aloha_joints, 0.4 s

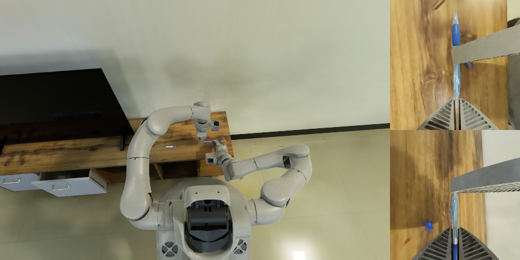R joints 20 -52 -114 -142 47 -72 -54, 499 -89 48, 81 17 -56, 56 0 83, 7. L joints -55 2 125 -74 -67 51 -42, 509 -16 51, 0 0 -100, -100 0 0, 5. Camera -138 27 1264, 52 0 -86, -4 -100 -2
[-0.955, 0.027, 2.182, -1.300, -1.167, 0.898, -0.735, 0.04, 0.342, -0.906, -1.997, -2.478, 0.819, -1.250, -0.939, 0.06]

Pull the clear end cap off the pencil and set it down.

[-0.958, 0.039, 2.184, -1.313, -1.166, 0.896, -0.731, 0.01, 0.342, -0.906, -1.997, -2.478, 0.819, -1.250, -0.939, 0.01]
